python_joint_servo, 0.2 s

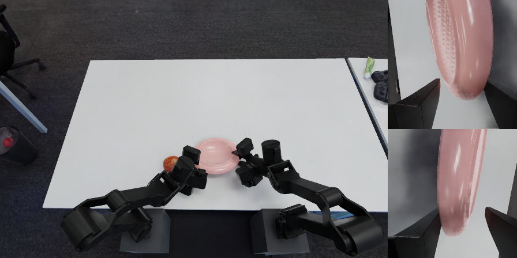R joints 17 74 13 19 -24 -101, 255 -99 80, 53 59 -61, 53 34 78, 44. L joints -45 74 12 22 -10 72, 232 57 79, 66 -43 -62, -61 18 -77, 45. Camera -95 46 923, 49 2 -87, 0 -100 -2
right.servo_j([0.305, 1.285, 0.230, 0.325, -0.415, -1.755])
right.gripper.move(0.044)
left.servo_j([-0.785, 1.283, 0.212, 0.387, -0.169, 1.254])
left.gripper.move(0.045)

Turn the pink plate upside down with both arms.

right.servo_j([0.341, 1.326, 0.263, 0.262, -0.385, -1.890])
right.gripper.move(0.052)
left.servo_j([-0.793, 1.338, 0.249, 0.340, -0.144, 1.369])
left.gripper.move(0.053)
